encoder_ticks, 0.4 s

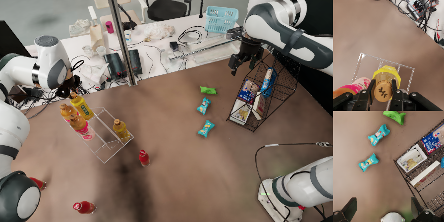R joints 8 -2 1 -93 -1 83 4, 497 -456 450, -16 -3 -99, 5 -100 2, 88. L joints -20 33 -1 -67 14 104 -67, 722 333 327, 15 17 -97, 71 -70 -1, 30. Camera 52 55 1047, 50 -17 -85, -31 -95 0
2137,2030,2054,986,2038,2987,2098,88,1824,2420,2040,1291,2202,3232,1282,30

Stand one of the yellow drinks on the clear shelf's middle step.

2137,2030,2054,986,2038,2987,2098,88,1826,2436,2039,1288,2199,3254,1281,0
